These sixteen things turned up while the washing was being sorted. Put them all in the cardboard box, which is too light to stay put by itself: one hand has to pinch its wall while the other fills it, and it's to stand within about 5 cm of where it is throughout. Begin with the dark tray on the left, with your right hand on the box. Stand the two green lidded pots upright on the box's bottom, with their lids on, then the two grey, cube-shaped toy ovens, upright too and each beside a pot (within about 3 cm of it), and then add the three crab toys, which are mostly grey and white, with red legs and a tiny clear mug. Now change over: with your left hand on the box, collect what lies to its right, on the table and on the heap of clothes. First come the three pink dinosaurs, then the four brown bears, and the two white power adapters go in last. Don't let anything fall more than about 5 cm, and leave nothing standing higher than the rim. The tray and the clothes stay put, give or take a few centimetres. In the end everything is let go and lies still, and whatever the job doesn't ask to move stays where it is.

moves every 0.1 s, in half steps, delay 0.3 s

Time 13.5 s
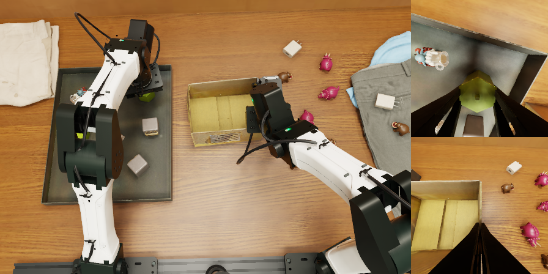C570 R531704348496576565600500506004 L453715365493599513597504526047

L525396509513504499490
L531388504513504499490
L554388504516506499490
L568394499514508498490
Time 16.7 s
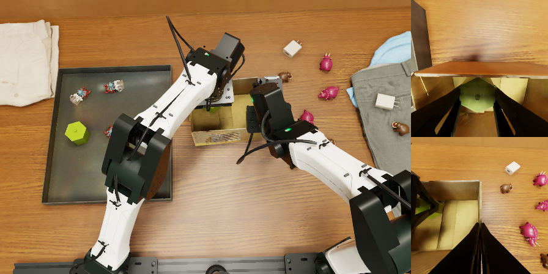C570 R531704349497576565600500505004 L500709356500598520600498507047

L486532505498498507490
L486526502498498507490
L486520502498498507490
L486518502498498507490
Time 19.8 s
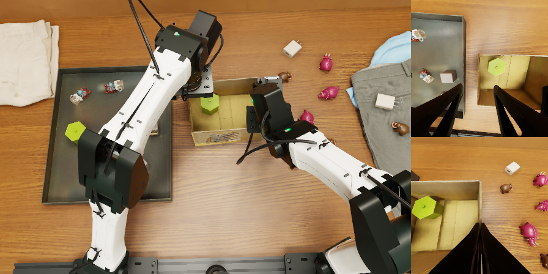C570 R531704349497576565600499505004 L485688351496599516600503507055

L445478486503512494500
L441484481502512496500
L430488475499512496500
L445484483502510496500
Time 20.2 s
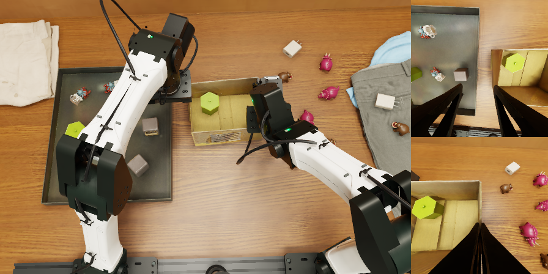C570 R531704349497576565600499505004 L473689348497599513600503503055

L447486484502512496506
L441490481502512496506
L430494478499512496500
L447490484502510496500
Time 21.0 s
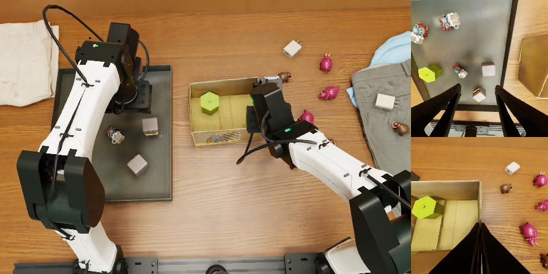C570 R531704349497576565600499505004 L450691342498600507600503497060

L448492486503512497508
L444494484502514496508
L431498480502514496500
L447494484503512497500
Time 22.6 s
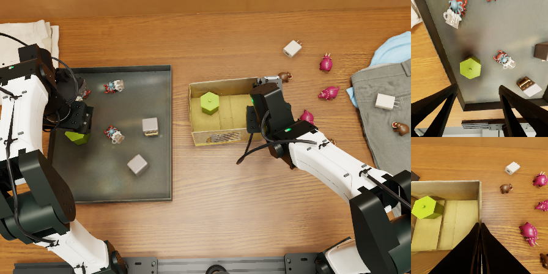C570 R531704349497576565600499505004 L414699333499600501599501484073

L489522497496504498500
L490520495
L494516497
L497512497
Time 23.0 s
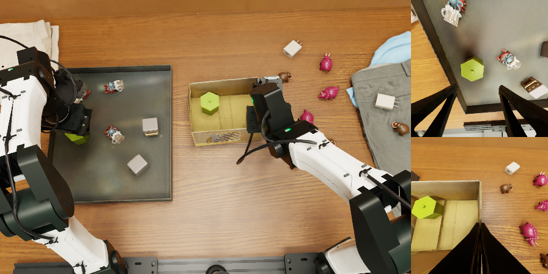C570 R531704349497576565600499505004 L413701333499600500598501483073

L499510499
L499508499
L499508499
L499508499
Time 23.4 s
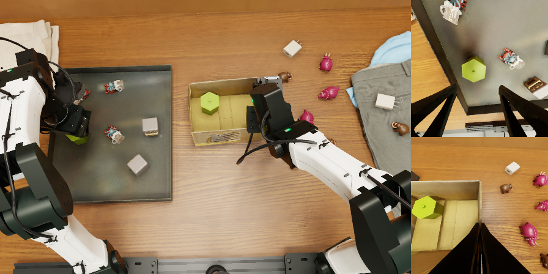C570 R531704349497576565600499505004 L412702333500600500598500481073

L499508499
L499508499
L500508500
L500504500
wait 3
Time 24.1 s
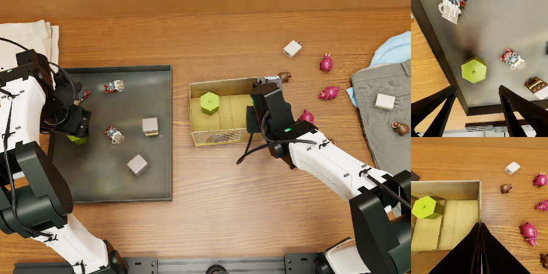C570 R531704349497576565600499505004 L412703333500600499598500481073

L498520504500500500493
L494534508499502501493
L496542507
L496538504
L496528504
L496520504500502500500
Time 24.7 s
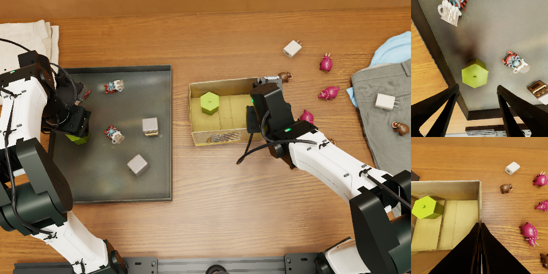C570 R531704349497576565600499505004 L411707335500600499598500481067

L496518504
L496516504
L497518503
L496518501499502501500
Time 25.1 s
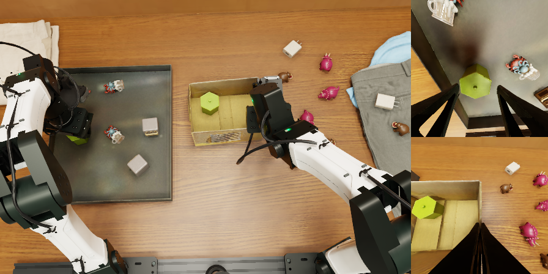C570 R531704349497576565600499505004 L411712336500600499598500480067

L497514500
L499508499
hold
hold
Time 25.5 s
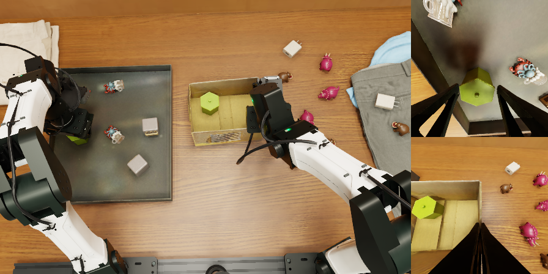C570 R531704349497576565600499505004 L410714336500600499598500480067

hold
L500500500500502500465
L500500500500502500465
L500500500500500500484
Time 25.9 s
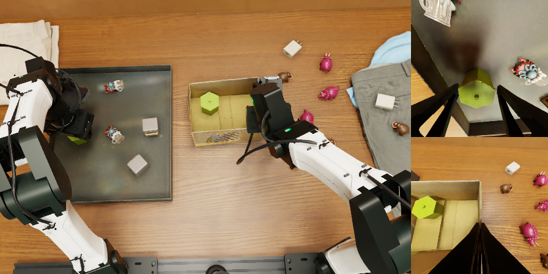C570 R531704349497576565600499506004 L410715336500600499598500479067

L500500500500500500486
L500500500500500500486
L500500500500500500486
L502454496
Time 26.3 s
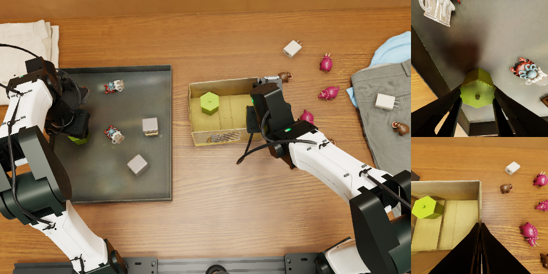C570 R531704349497576565600499506004 L410715336500600499598500479047

L503408492500498500490
L534382504504494502490
L557368529517490506490
L580390532520488506490
L590418531518488505490
L588438524514484503490
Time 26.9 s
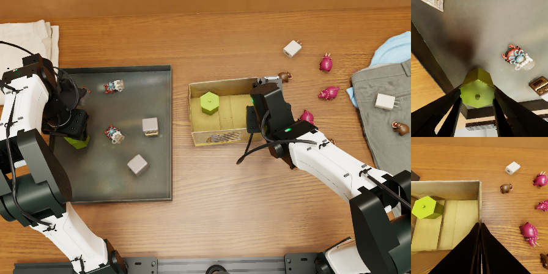C570 R531704349497576565600499506004 L414705332502600492598497480047

L563450517513484502490
L565446519513484502490
L572440520513484502490
L587436522514486500490
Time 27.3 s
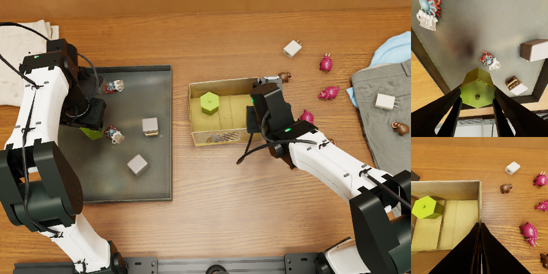C570 R531704349497576565600499506004 L428699335500600494598499483047

L566444520516488502490
L566446517514486500490
L575444515513486499490
L591440518516486499490
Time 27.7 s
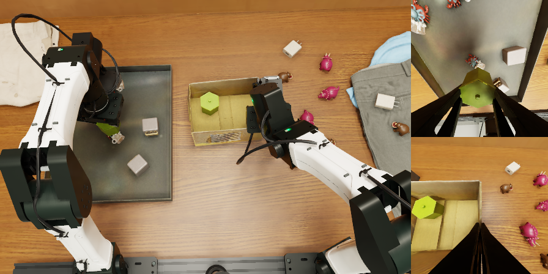C570 R531704349497576565600499506004 L439695336499600494599500486047

L569450515513488499490
L568454513511486498490
L573454513509484497490
L592454515509486497490
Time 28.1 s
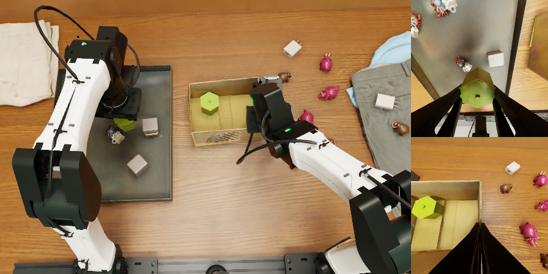C570 R531704349497576565600499506004 L450691337499600497599501490047

L572468512507488499490
L570476511507486496490
L576476511507486496490
L594474513507486496490
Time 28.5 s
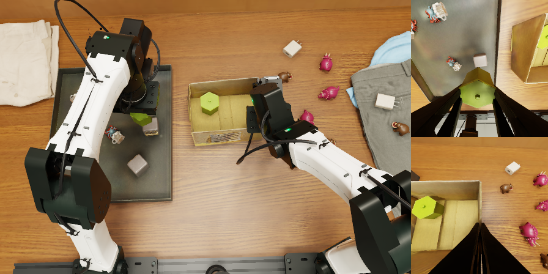C570 R531704349497576565600499506004 L461686339499600499600501493047

L573478508506488495490
L573482508507488493490
L579482508507486493490
L599482509509488492490
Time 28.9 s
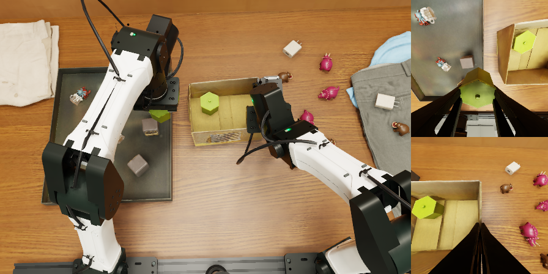C570 R531704349497576565600499506004 L472685340499600501600501497047

L579484505507490493490
L575484504507488493490
L582482508509488492490
L597484507509488492490
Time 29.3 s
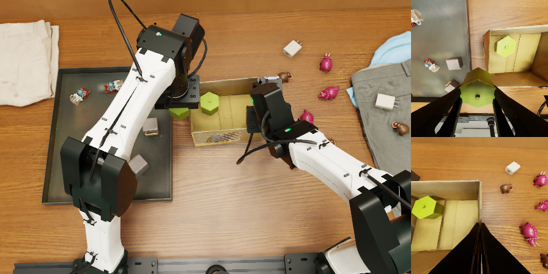C570 R531704349497576565600499506004 L484685341501600503600499500047

L576486502507490493490
L554514499499490499490
L542536501491490503490
L541544500490492504490
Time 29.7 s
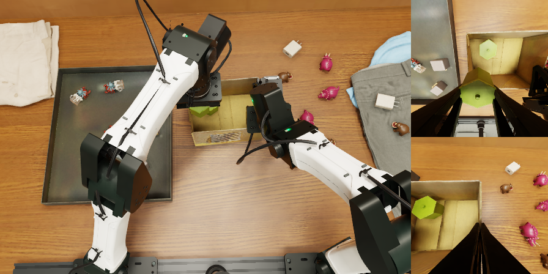C570 R531704349497576565600499506004 L495686342503600507600497504047

L533556494491496503490
L521556491
L512560489499496499490
L505542482
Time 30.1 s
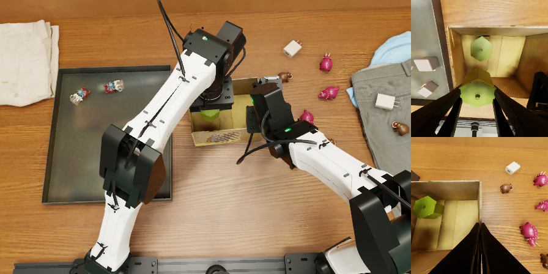C570 R531704349497576565600499506004 L499695343499600500600501507047

L506528486
L506540486497498500490
L506548486
L506536486
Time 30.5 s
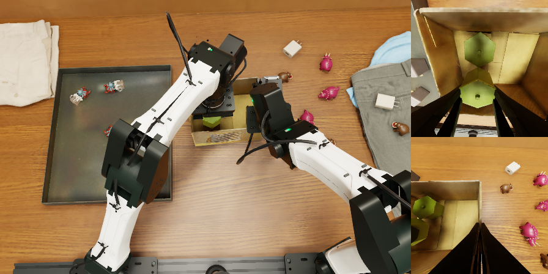C570 R531704349497576565600499506004 L500703342500600501600500508047

L507526490
L507520490
L507518490
L509516492
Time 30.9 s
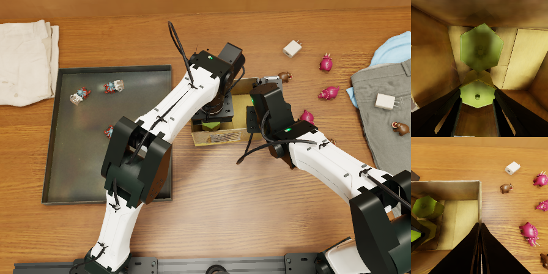C570 R531704349497576565600499506004 L499710342499600500600501508047

L506518492
L506518492
L507516490
L507516490
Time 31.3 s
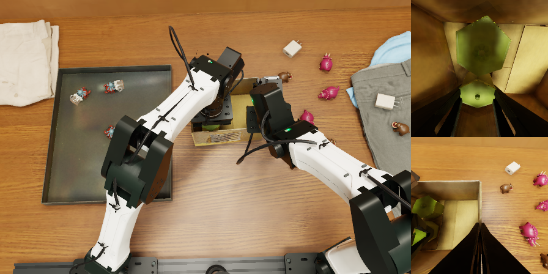C570 R531704349497576565600499506004 L499713341499600500600501508047

L507516490
L507514490
L507514490
L507514490
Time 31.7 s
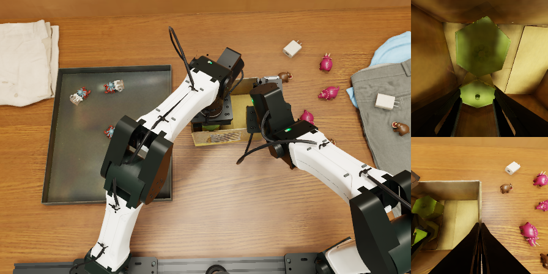C570 R531704349497576565600499506004 L499713341499600500600501508047

L507514490
L507514490
L507514490
L506512492496500501507
L504508493
L504506496496500501514
L503502497496500501508
L506500500
L504496502
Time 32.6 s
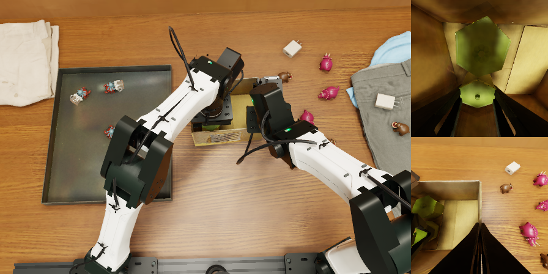C570 R531704349497576565600499506004 L499713341499600500600501508053

L504464504
L504434504
L507406510506498497500
L511392517510498493500
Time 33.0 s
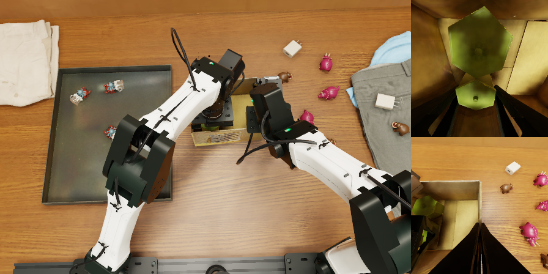C570 R531704349497576565600500506004 L499713340498600497600502507055

L501374524517498489500
L491358531527498485500
L460386521527498488500
L435408507527500491500
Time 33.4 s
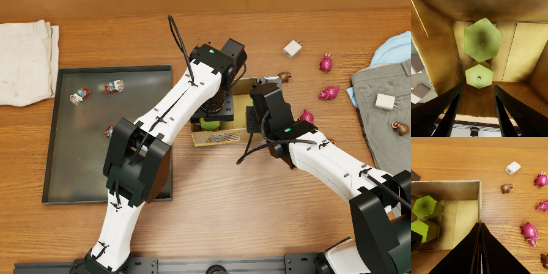C570 R531704349497576565600500506004 L499703340497600496600503507055

L415438492521502496500
L431462488514502503500
L432478487513504505500
L428486488513504505500
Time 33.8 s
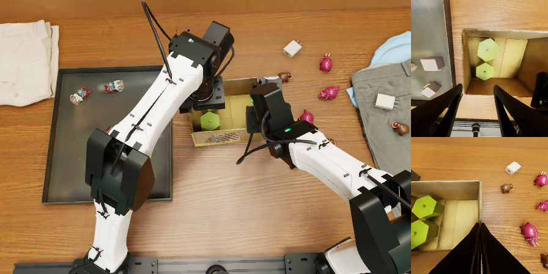C570 R531704349497576565600500506004 L490689342503600507599497510055

L416484483513504505500
L431476491514502503500
L435484490514504503508
L434498488514504503508
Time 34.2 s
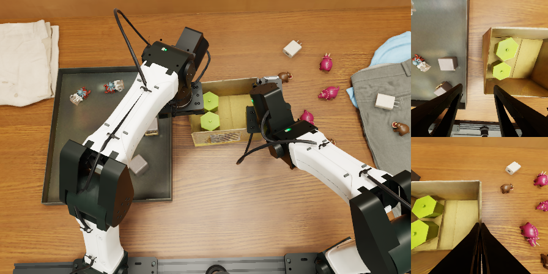C570 R531704349497576565600500506004 L478691339501600509600498510055

L426508482513504505500
L437500485510504505500
L458504493510506505500
L474510502511506503500
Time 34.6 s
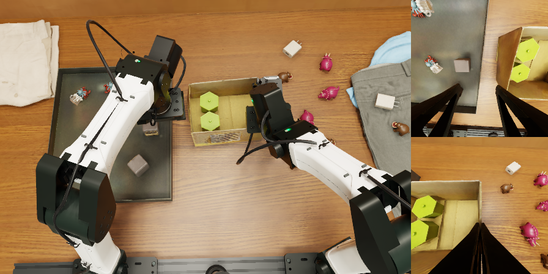C570 R531704349497576565600500506004 L467695337500599513599499510063

L480514499508504503500
L482508498508502503500
L484500501508500503500
L486496502508500503500
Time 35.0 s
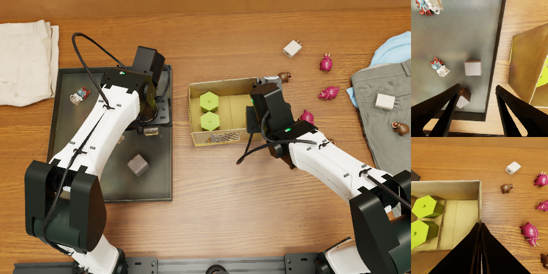C570 R531704349497576565600500506004 L462699337499599515600500508063

L487492504510500502500
L487492504510500502500
L489492502508500503500
L490490504508500503500
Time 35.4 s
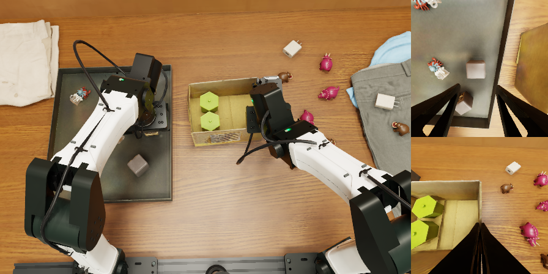C570 R531704349497576565600500506004 L460704336499599515600500508063

L491486505507500502500
L493482504507500502500
L494480505507500502500
L496480504507500502500
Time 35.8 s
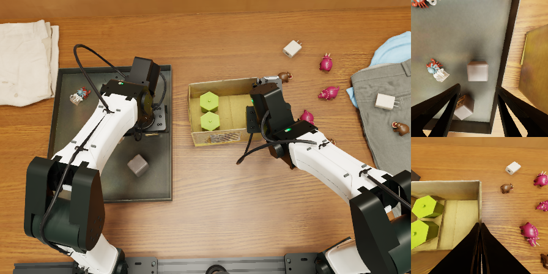C570 R531704349497576565600500506004 L459706336498599516600501508063

L496480504507500502500
L496480504507500502500
L496480504508500500500
L496480504508500500500
L496482504506500500500
L498484504
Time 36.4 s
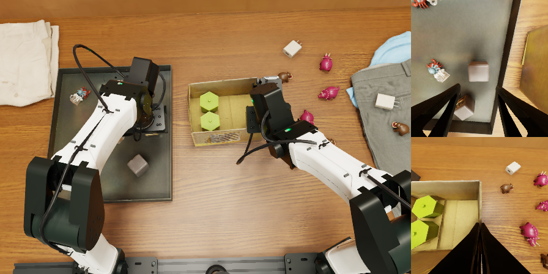C570 R531704349497576565600500506004 L459706336498599516600501507063

L498484504
L498484504
L498484504
L498484504
L498484504
L498486504
L500490503
L500494503
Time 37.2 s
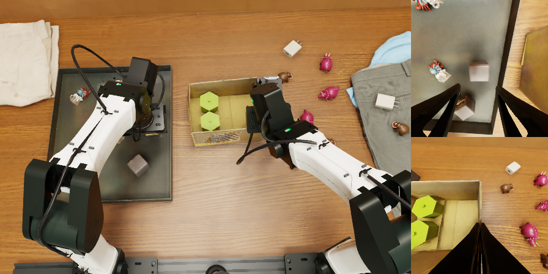C570 R531704349497576565600499506004 L459705337498598518600501507063

L500496503
L501496504
L501496504
L501496504
L501496504
L501496504
L501496504
L501496504
L501514510503496500500
L501530516
L501542516500494500500
L497546500493494501500
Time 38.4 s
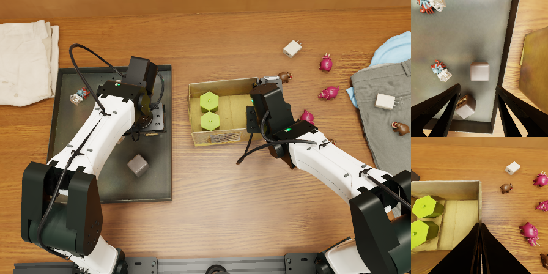C570 R531704349497576565600499506004 L458704337498598519600501507063

L497554494490494501496
L497554494490492501500
L497556491490492501500
L495558489489492502500
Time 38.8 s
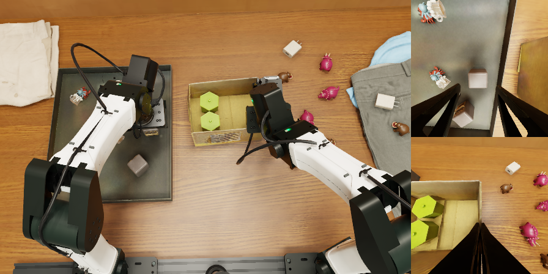C570 R531704349497576565600499506004 L459705341498597524600500508061

L496556487489494502500
L495556486489494502500
L495556486489494502500
L495550483489494502500
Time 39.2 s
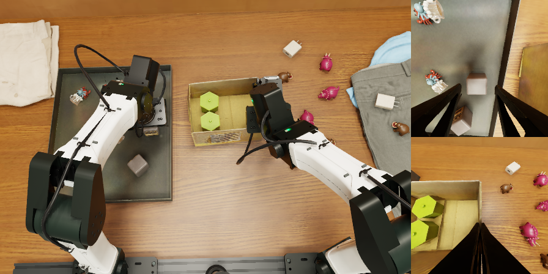C570 R531704349497576565600499506004 L459708343498597524600500510059

L495546480487496501500
L495542480487496501500
L496540481490496501500
L498540480490496501500
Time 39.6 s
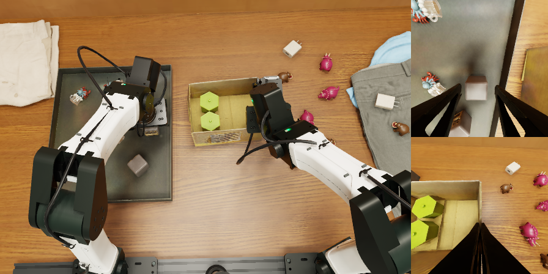C570 R531704349497576565600499506004 L459710343497597524599500511059

L498538480490496501500
L498538480489496500500
L498536480490496501500
L498536480490498501500
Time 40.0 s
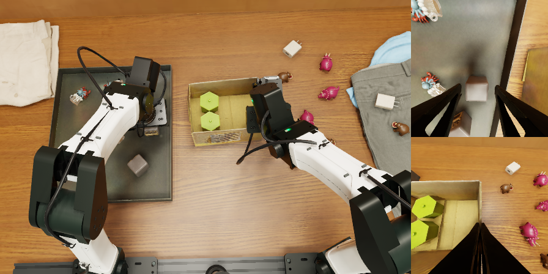C570 R531704349497576565600499506004 L459711343497597524599500511059

L498536480490498501500
L498536480490498501500
L498536480490498501500
L498536480490498501500
L499532484490498501500
L499520490493498501500
L500508497
L501504499
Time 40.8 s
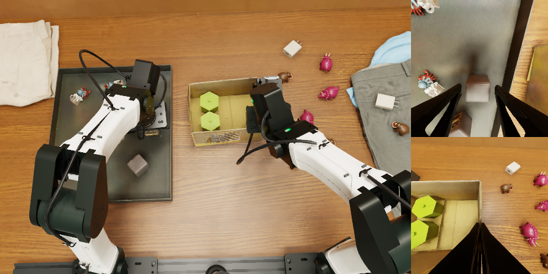C570 R531704349497576565600499506004 L458714341497598521599501512059

L501504499
hold
hold
hold
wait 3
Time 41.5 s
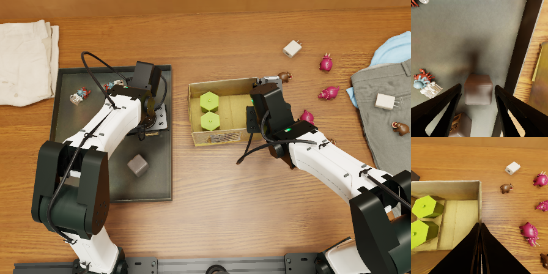C570 R531704349497576565600499506004 L458715341496598520599501512059

hold
L500498500500500500465
L500498500500500500465
L500498500500500500484
L500500500500500500486
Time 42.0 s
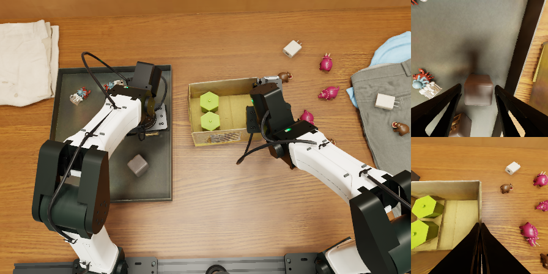C570 R531704349497576565600499506004 L458715341496598519599501513041

L500498500500500500486
L500500500500500500486
L499452496
L497404491500500497490
L503360500506500495490
L511324523520500489490
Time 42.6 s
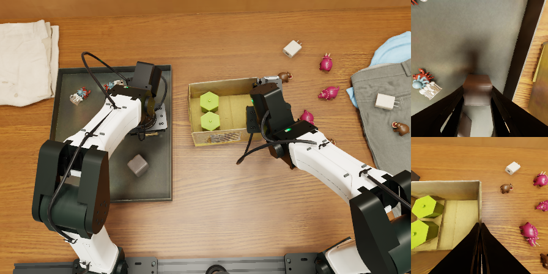C570 R531704349497576565600499506004 L458715340496599516599502513040

L540330531522502485490
L569352526518502481490
L591402527512502478490
L607444526508504476490
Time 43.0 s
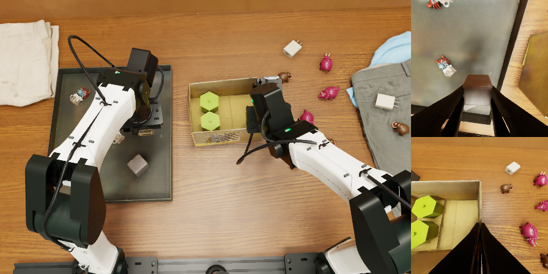C570 R531704349497576565600499506004 L457695337495599513599503513040

L608478522501504477490
L580490512498502483490
L580486512499502482490
L587480517501502480490
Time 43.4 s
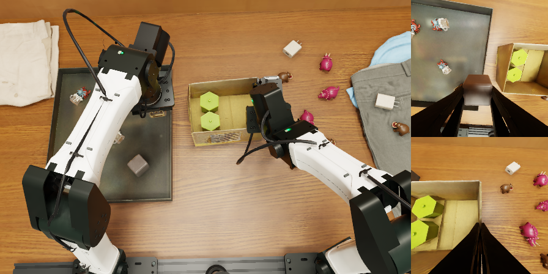C570 R531704349497576565600499506004 L470684342502598517599496511040

L603482519501502480490
L583486509500502483490
L583486509499502482490
L587482514499502482490
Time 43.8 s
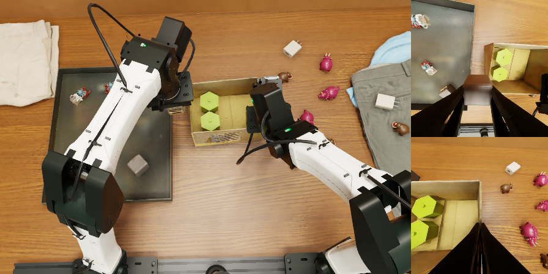C570 R531704349497576565600499506004 L481684344508598516599490510040

L601482517499504479490
L583486507499504482490
L582492505499504482490
L587496511498504480490
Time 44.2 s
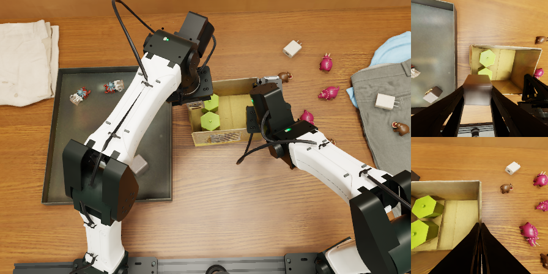C570 R531704349497576565600499506004 L493684347513598515598485510040

L601500514496504481490
L579500502496504484490
L557522496493504487490
L540540498493504490490
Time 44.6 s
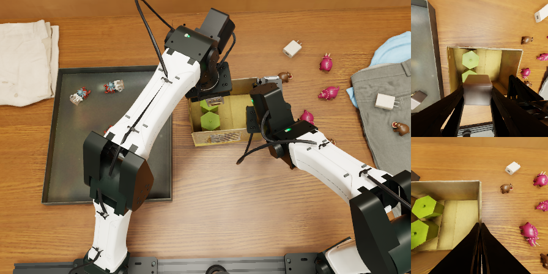C570 R531704349497576565600499506004 L504686350519597513598480509040

L538564500492504491490
L530562491490504495490
L526568484489504500490
L529570484492504500490
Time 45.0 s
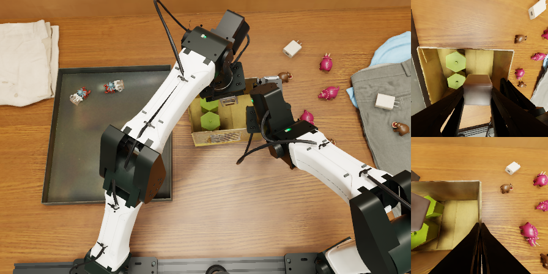C570 R531704349497576565600499506004 L510690351522597513597477509040

L527564485493504501490
L501562480492504515490
L475552482495504527490
L471536510506502530490
